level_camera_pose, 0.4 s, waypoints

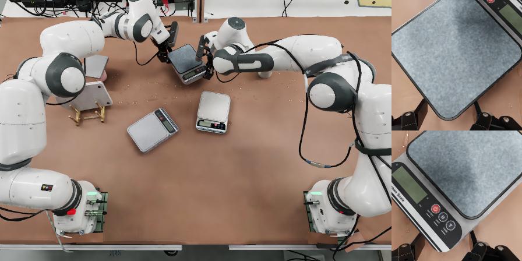R 54 999 703, -29 95 6, 20 0 98, 65. L -134 983 782, 26 97 -4, -16 1 -99, 65. Camera 1036, 0 93 36, 100 0 0
R514750426471595506520500598065 L467746446526597496484501401065

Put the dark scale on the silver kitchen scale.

R511737422463593506510498599065 L478738434531595496490499401065
